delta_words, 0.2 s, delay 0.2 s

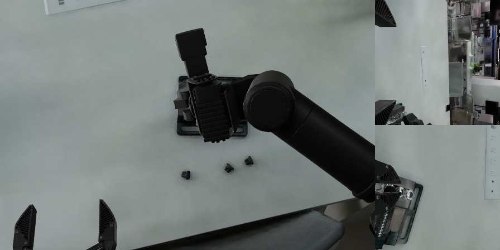R 14 999 409, -13 87 47, 96 0 27, 15. L -194 869 174, -6 24 97, 100 -2 7, 108. Camera 1095, 0 95 32, 100 0 0

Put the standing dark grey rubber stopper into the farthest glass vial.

R left 1 down 3 away 25 tipaway 0 close 15
